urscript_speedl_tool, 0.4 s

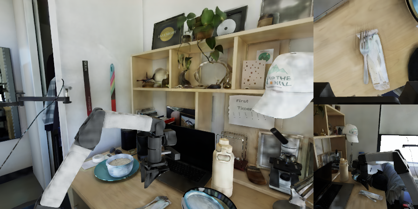R -54 405 579, -2 100 -6, 38 -5 -92, 40. Camera 517, 0 13 99, 100 1 0

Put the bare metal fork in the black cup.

speedl(in_tool([0.006, 0.019, 0.009, -0.04, -0.07, 0.12]), a=5)
rq_move(116)
